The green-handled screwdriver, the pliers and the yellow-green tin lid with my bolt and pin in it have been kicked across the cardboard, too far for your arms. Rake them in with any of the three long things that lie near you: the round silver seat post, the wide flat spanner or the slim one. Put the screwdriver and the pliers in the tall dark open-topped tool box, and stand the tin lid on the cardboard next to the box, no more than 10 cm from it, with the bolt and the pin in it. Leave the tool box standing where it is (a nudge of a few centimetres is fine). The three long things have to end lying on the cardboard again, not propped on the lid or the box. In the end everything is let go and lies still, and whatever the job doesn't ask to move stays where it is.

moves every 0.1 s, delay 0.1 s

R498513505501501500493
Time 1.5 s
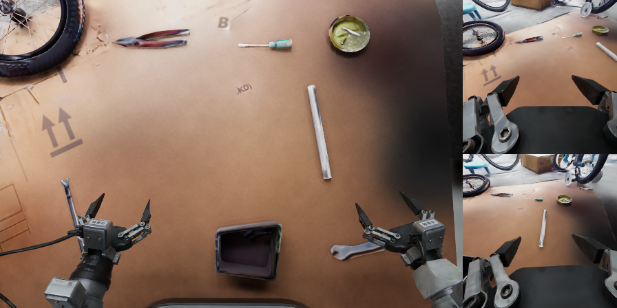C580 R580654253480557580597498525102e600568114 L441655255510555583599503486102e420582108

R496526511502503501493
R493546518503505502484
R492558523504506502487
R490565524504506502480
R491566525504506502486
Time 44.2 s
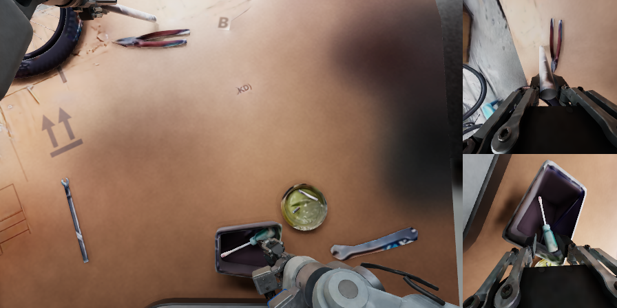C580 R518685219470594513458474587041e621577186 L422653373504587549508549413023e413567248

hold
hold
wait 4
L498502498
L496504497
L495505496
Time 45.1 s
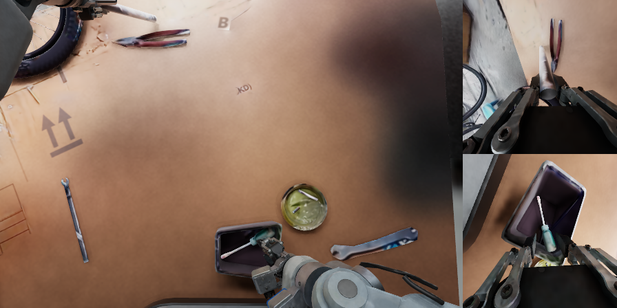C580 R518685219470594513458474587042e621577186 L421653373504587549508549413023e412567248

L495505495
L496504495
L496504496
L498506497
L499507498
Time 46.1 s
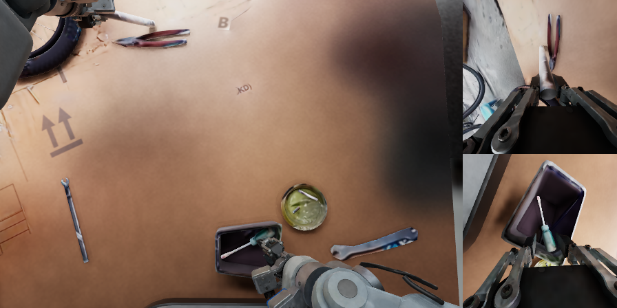C580 R518685219470594513458474587042e621577186 L419657371504587549508549413023e411568246

L500500500
L500500500500500500490
hold
hold
L500502499
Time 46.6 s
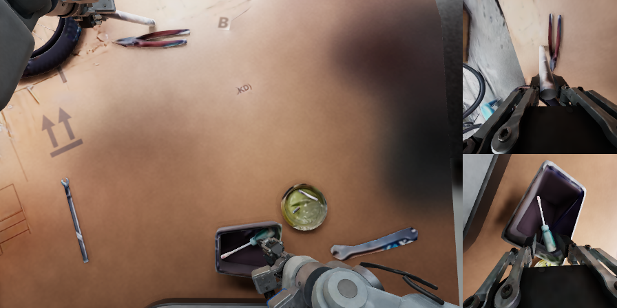C580 R518685219470594513458474587042e621576186 L419658372504587550508550414023e411569246

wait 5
R502488499 L502498490
R503475499 L503496481
R510457502 L507495475
R517447504 L512495473499502499490
R535457511e523454480 L514495468498502499490
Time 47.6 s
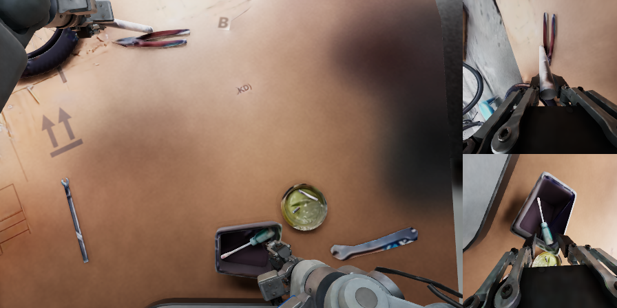C580 R522674219470595513459475588042e625569184 L419657364503587549509549413023e402572239

R548471516e522447477 L513496463497501499490
R559483518 L514497460497501499490
R560485519 L514497460497502499490
R560487520 L513498465498502500490
R559487521 L511498471498501500490
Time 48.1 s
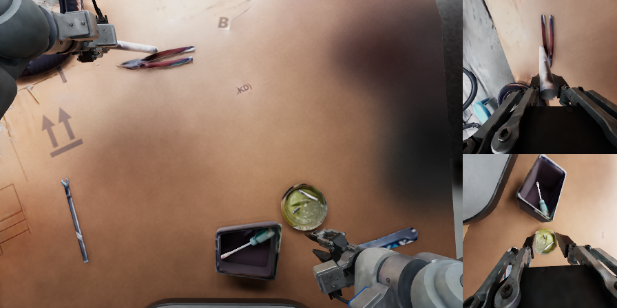C580 R546661227469594512458475587042e634543176 L423655346504589546509545411023e390574229

R545490516 L509498484
R533493512 L505499494
R515496506 L502499499
R507498504
hold
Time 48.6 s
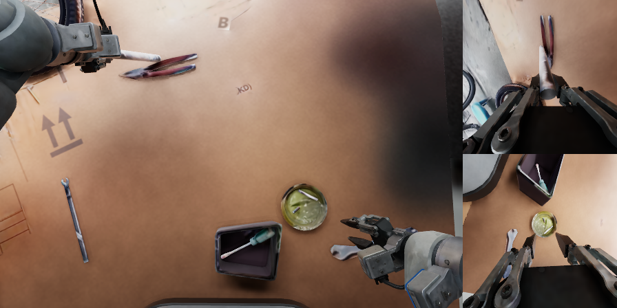C580 R563657233470594513458475587042e636530173 L425655341504589544509544411023e387574225

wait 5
L500501505
L501501510
L502500508
L501498503
L501499490
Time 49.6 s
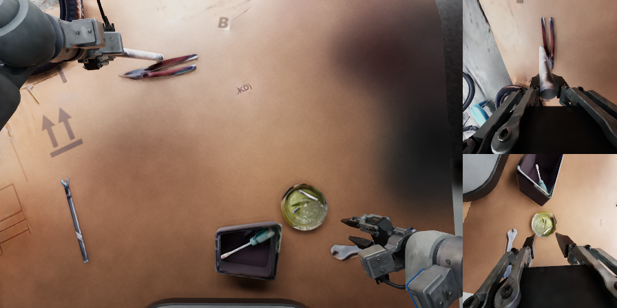C580 R563657233470594513458474587042e636530173 L427655342505590544509543410023e388574226

L504499479
L507500465
L510501456
L513502453
L513501453e485508470
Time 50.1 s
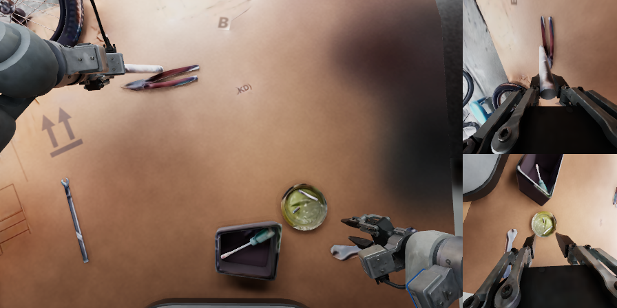C580 R563657233470594513458474587042e636530173 L429655328504589544509544411023e381575218

L512501459e489509473
L510501466
L506501482
L502500494
hold
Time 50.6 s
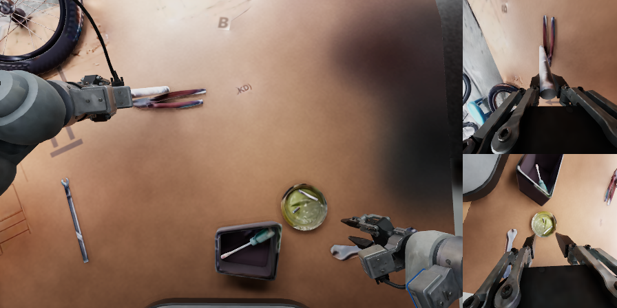C580 R563657233470594513458474587042e636530173 L433655313505590544509544410023e376576207

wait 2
L502500489
L504500478
L508501466
L511501461
L513501457e506529461
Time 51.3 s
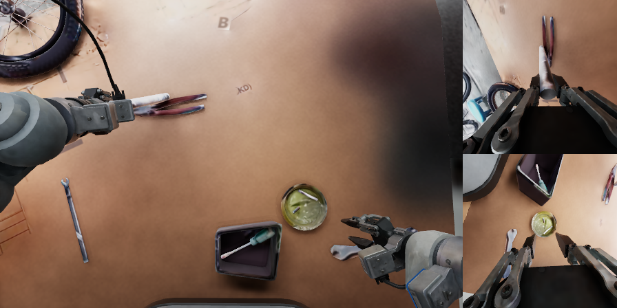C580 R563657233470594513458474587042e636530173 L434654305504589545509544411023e375577202

L515502456
L515502461
L512502468
L507501483
L504501493
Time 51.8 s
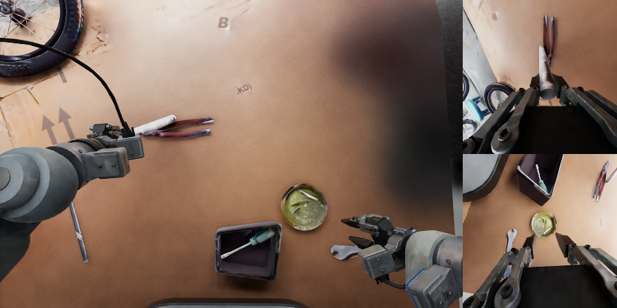C580 R563657233470594513458474587042e636530173 L439655288504589545508544411023e379588186

hold
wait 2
L499490507
L498481515
L498469529501497496490e511508515
L499463537502494493490e517513516
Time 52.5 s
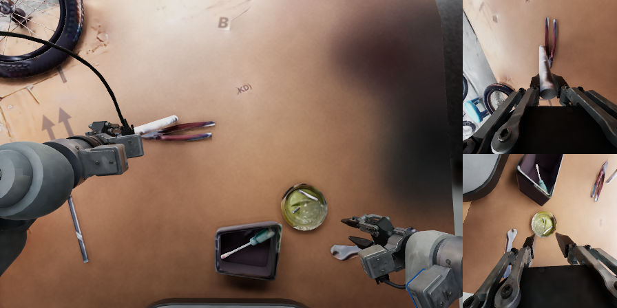C580 R563657233470594513458474587042e636530173 L441651289506590543509542410023e380590187

L503487543502488485490
L505513546502483479490
L503532541500481477490
L502533539500481478490e557538493
L502532539500481478490e561534498
